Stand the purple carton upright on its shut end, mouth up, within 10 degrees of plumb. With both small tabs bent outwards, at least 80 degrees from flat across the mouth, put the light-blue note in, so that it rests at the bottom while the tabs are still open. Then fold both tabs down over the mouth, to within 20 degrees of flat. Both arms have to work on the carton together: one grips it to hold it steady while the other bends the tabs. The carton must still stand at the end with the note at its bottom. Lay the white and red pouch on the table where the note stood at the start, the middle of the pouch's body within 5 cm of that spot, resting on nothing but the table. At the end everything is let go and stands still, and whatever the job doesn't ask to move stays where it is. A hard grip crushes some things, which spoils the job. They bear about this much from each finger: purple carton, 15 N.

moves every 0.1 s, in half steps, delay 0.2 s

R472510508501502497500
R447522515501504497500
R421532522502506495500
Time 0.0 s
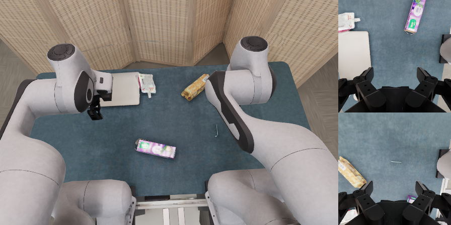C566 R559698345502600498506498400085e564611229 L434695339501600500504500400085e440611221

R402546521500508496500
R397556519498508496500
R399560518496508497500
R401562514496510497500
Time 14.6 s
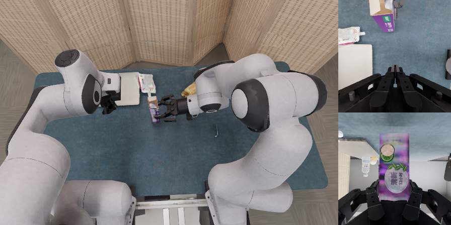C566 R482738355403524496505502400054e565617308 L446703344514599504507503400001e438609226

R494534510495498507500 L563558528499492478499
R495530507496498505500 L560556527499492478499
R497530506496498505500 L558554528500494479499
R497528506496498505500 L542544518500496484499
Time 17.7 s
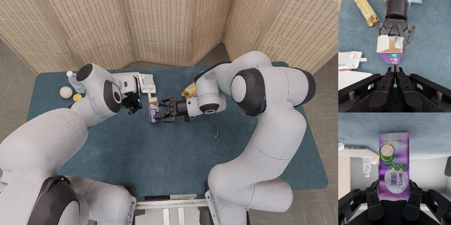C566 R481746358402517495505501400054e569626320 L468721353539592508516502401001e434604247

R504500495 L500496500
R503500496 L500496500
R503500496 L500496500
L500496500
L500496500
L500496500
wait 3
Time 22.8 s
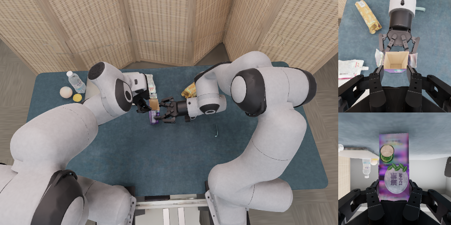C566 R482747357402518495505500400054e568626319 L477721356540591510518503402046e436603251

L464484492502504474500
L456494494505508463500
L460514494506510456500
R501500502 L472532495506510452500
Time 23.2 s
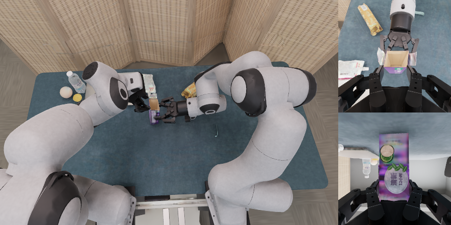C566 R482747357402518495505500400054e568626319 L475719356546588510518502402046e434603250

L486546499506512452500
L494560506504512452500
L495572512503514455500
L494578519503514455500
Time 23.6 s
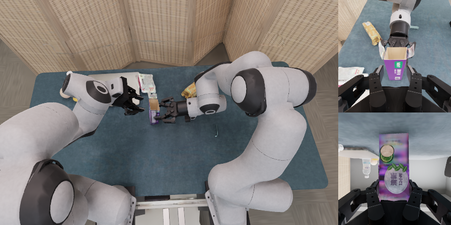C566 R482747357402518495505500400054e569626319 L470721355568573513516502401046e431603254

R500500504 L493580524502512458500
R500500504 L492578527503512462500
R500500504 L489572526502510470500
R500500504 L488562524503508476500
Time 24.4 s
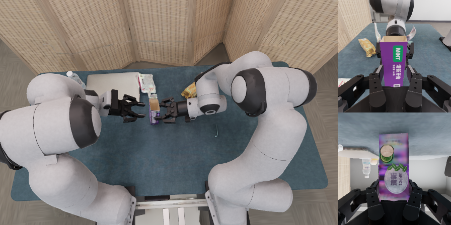C566 R482747357402518495505499400054e569626319 L470736355590543508509500400046e437610288

R500500504 L493528513503504485500
R500500504 L493530513503504485500
R500500504 L495526512503504489500
R500500504 L495524512502504492500
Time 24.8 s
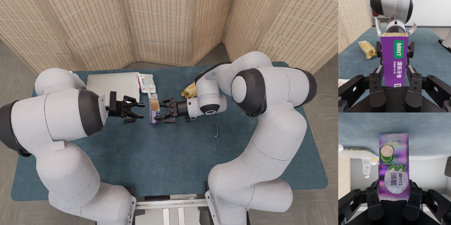C566 R482747357402518495505499400054e569626319 L470739355593536508508500400046e438613295

R500500504 L497518511503504494500
R498500505 L499512512503502494500
R497500504 L498508510
R497500504 L498508510
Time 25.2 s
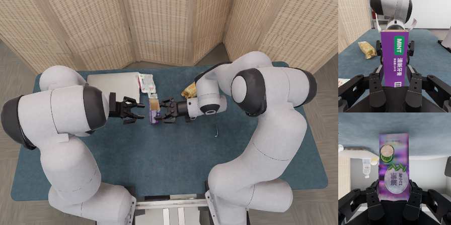C566 R482747357402518495505500400054e569626319 L469741356594534507507500400046e438615299

R497500504 L497510506
R497500504 L497510506
R497500504 L497508504
R497500504
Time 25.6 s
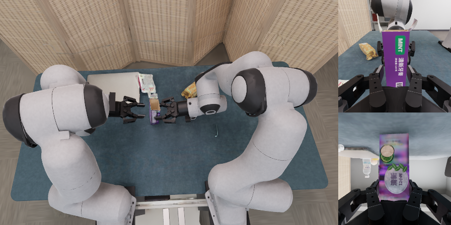C566 R482747357402518495505500400054e569626319 L469741357594532507507501400046e438616301

hold
L502496499
R496500497 L502494499
R496500497 L502494499
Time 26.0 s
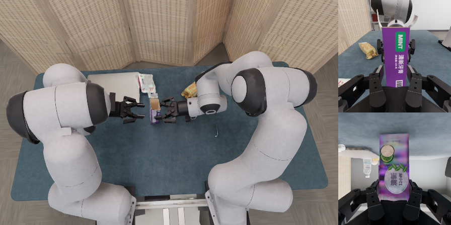C566 R482747357402518496505500400054e569626319 L469743357595532507507501400046e438618303

R496500497 L501494497
R496500497 L501494497
R496500497 L501494497
R496500497 L501494497
R496500497 L501494497
L501494497
L501494497
L501494497
L501496497
L500498496
L500500496
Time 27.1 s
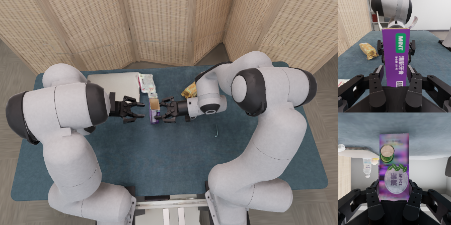C566 R482747358402518496505500400054e569626319 L469742357595531507507502400046e438618302

L500502496
hold
hold
hold
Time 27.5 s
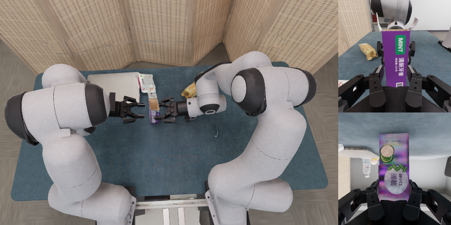C566 R481747357402518495505500400054e569626320 L469742357595531507507501400046e438617302

hold
hold
R503500501498500501531 L498502501499500503539
R503500501498500501531 L498500501499500503539
R503500501498500501530 L500500500498500501537
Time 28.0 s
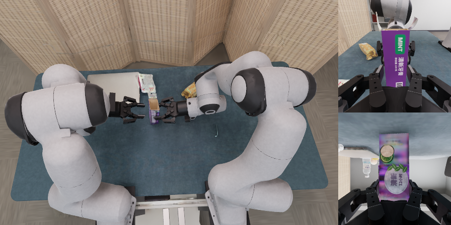C566 R481747357402518495505500400054e569626320 L469742357595531507507501400047e438617302

R503500501498500501518 L502500499498502501524
R503498501500500500505 L502500499500502500511
hold
hold
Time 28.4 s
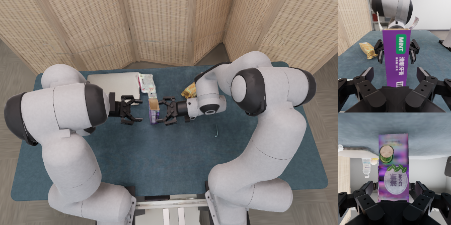C566 R481747357402518495505500400085e569626320 L469742357594532507507501400085e438617301

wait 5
R527494504
R552490504
R577484504494502497500 L512502501
R593476504491506491500 L524504503499500503500
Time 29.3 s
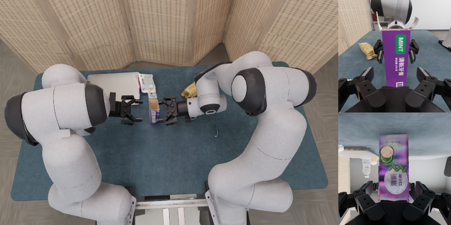C566 R483747357402518494506500400085e570626319 L469742357595532507507501400085e438617301

R589470497482512483500 L536508503
R579466487474516473500 L544510506
R569462472468516465500 L548510508
R565466465465516460500 L546512509500494500500
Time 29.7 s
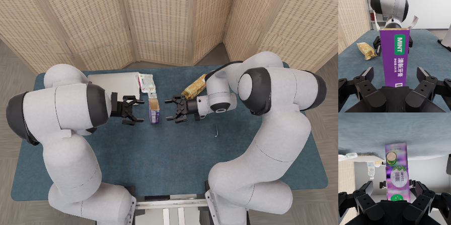C566 R495747360402520497502492400085e573624317 L472743356594533505505501400085e439617301

R564470463466516457500 L543514509500492500500
R565474465466518457500 L543516509499492498500
R568478466466520457500 L531514506499492498500
R568482466464520458500 L519512506499492498500
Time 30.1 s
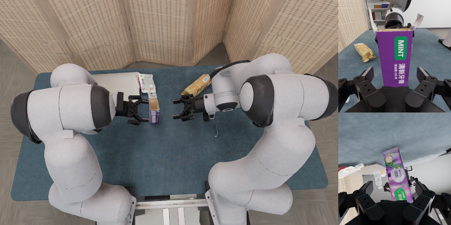C566 R505744359407536499491474404085e570616306 L478744357594534504504502400085e441617302

R566486467464520458500 L510510506500492500500
R564488468465520460500 L504510507500492500500
R563490469467520459500 L506510506500494500500
R563492469467520459500 L506508506499494498500
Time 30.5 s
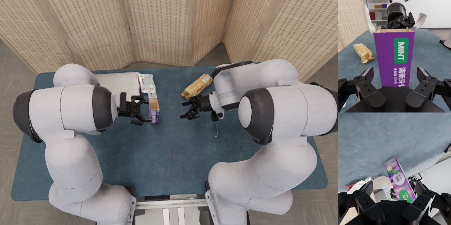C566 R515743357415553498476458412085e567610295 L480744357594533505504501400085e442617302

R563494469465520460500 L506508503
R563496469466520462500 L504508503
R561498470466520462500 L501506502
R562500471468522461500 L499506503
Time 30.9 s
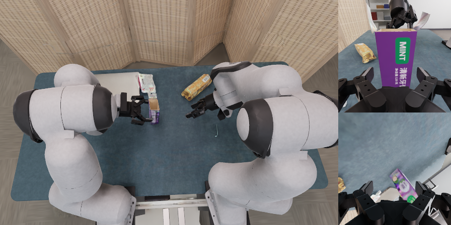C566 R524743355426567493460448425085e564607287 L481744357594533507507501400085e442617302

R562502471468522461500 L497504504
R563502473468522461500 L497504504
R562504476467520463500 L497504504
R561504479467520463500 L497502504
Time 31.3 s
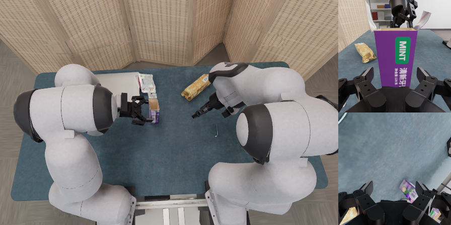C566 R534745352440578484442444441085e563606284 L481745357594533507507501400085e442617302

R562506485468522465500 L497500504
R561506488466522466500 L498500505
R559510487464522467500 L500498504
R557516488462520468500
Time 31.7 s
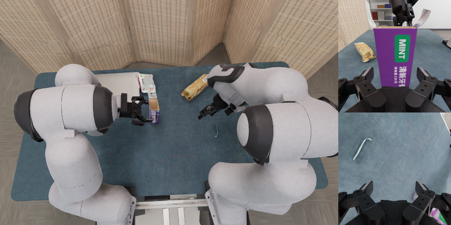C566 R544747349454585475426448457085e564606284 L481745357594533507507500400085e442618302

R555524489462520471500
R553530492462520471500
R549532494463520472500
R543532495465518478500
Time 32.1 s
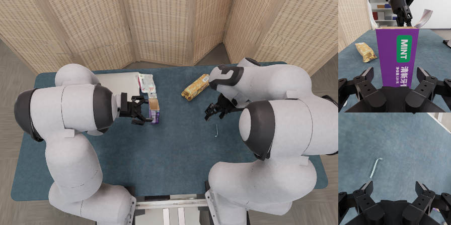C566 R554748346468587463413458474085e566607286 L481745358594533507507501400085e442618302

R533528498470516482500
R518520499480510488500
R512516501484508491500
R509512500486506491500
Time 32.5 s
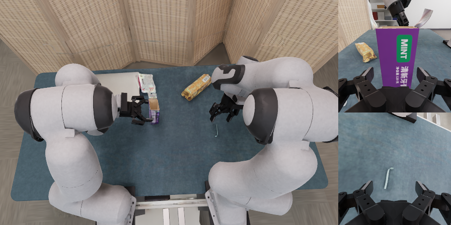C566 R562752344476584452406467489085e569609294 L481745358594533507507501400085e442618302

R508508498486506491500
R508508498486506491500
R508510498486506491500
R506512499486504491500
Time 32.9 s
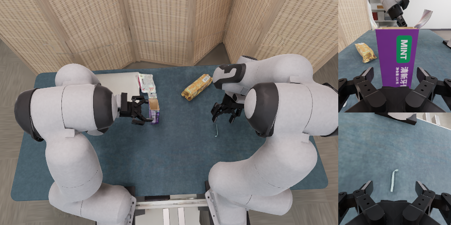C566 R565753344479582447404472494085e571611298 L481745358594533507507501400085e442618302

R504512500487504493500
R498508501491502496500
R492506502495500498500
R490502503
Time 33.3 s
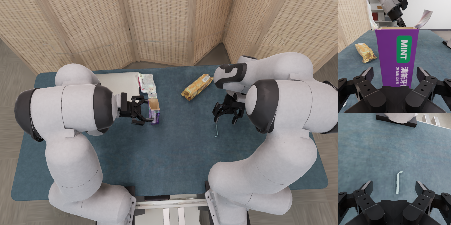C566 R568754343481580444403476499085e572613300 L481745358594533507507501400085e442618302

R488500502
R488500502
R489500501
R489500501
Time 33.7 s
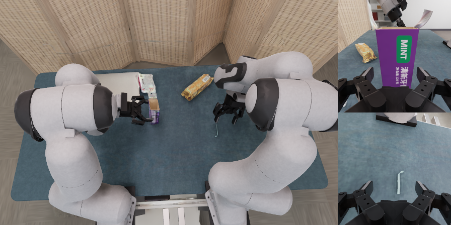C566 R568755343481580443403476499085e573613301 L481745358594533507507501400085e442618302

R492500502
R496502500
hold
hold
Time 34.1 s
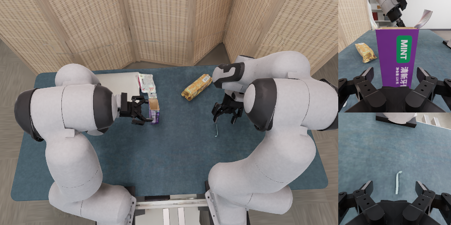C566 R567755344482580442403477498085e572613302 L481745358594533507507501400085e442618302

hold
hold
hold
hold
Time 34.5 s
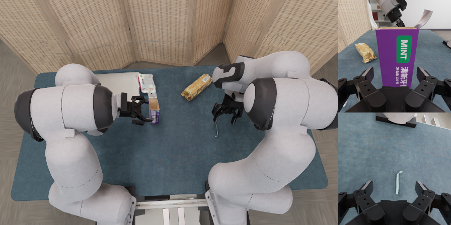C566 R567755343482579442403477499085e572614302 L481745358594533507507501400085e442618302

R489514501501502502460 L497500499500500500468
R482528501501504502460 L497500499500500500468
R475538500501506502460 L499500498500500500470
R476536502501506502460 L499500498500500500486
R476534502501504502470
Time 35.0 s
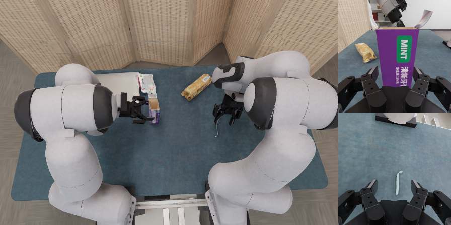C566 R567756343482579442403477499060e572614303 L481745358594533507507501400060e442618302

R477530503501504502479
R479526507503504501494
R481520508
R481518508
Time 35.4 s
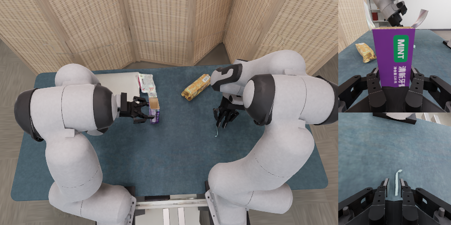C566 R565761342481578441403476500022e573616306 L481745358594533507507501400053e442618302

R483518507
R483516507
R486516508
R486516508
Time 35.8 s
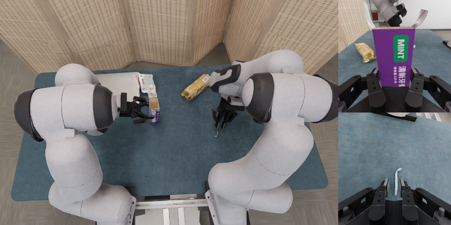C566 R564763343481579441403477500022e573617308 L481745358594533507507501400053e442618302

R488514507
R488510507
R488506507
R488504507
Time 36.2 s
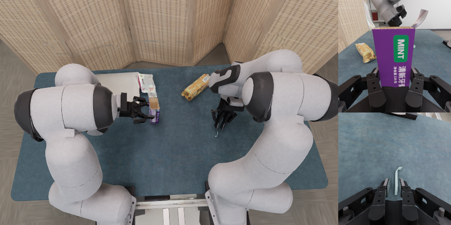C566 R564765343481579441403477500022e573618309 L481745358594533507507501400053e442618302

R490504507
R491504505
R492502502
R496502500
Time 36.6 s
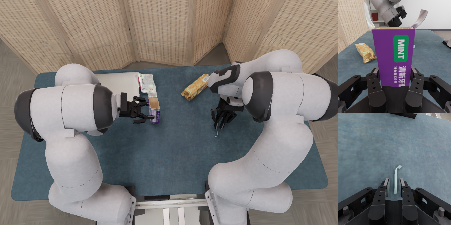C566 R563765343480579442403476501022e573618309 L481745358594533507507501400053e442618302

hold
hold
hold
hold
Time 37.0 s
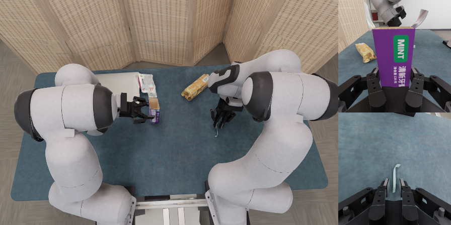C566 R562766344480579442403476501022e573618309 L481745358594533507507501400053e442618302

R499500498500500500478
R501500497500500500478
R501500497500500500479
R501500497500500500495
hold
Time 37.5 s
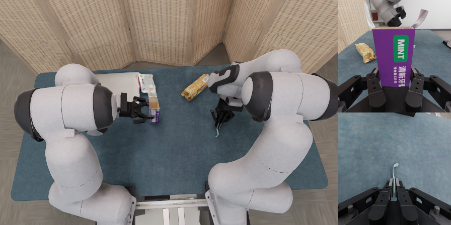C566 R562766344480579442403476501003e573618310 L481745358594533507507501400053e442618302

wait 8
R500476500
R500454500
R500430500
R502410499
R503418501
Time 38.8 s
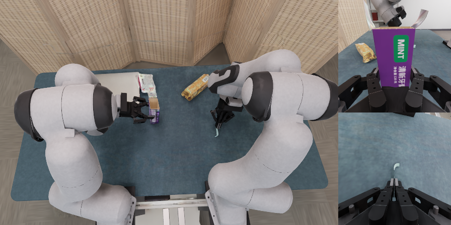C566 R562765343480579442403476501001e573618309 L481745358594533507507501400053e442618302

R504438500
R503460496
R500476491
R501482488
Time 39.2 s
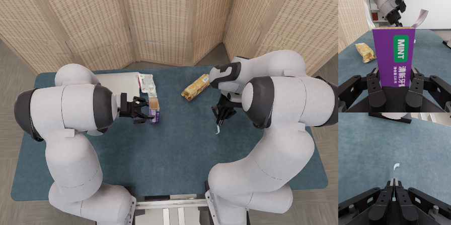C566 R562757345480580443403476501001e571615304 L481745358594533507507501400053e442618302

R501482488
R501482493
R500484496
R501488497
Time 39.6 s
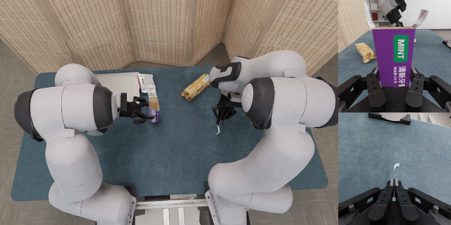C566 R562756344480579442403476502001e571614303 L481745358594533507507501400053e442618302

R500492500
R500498500
hold
R500504500
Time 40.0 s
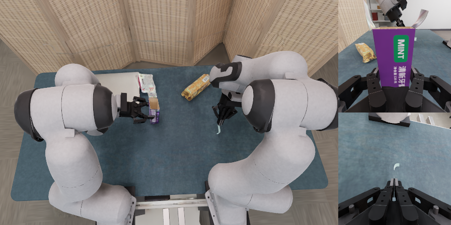C566 R562754343480579443403477502001e571613301 L481745358594533507507501400053e442618302

R500506500
R501504502
R501504502
R499504503
R499504503
R499504503
R499504503
